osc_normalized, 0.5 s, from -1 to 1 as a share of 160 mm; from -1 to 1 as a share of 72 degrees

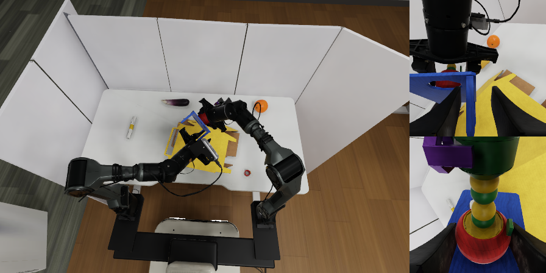R 345 -19 273, 32 50 -80, -53 -61 -59, 58. L 227 -24 320, 79 -48 -39, -62 -63 -48, 33. Camera -153 -38 1067, 46 2 -89, 5 -100 1

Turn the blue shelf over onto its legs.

[0.024, -0.140, -0.016, -0.041, -0.083, 0.001, 0.06, -0.321, 0.167, -0.009, 0.002, 0.085, 0.054, 0.22]
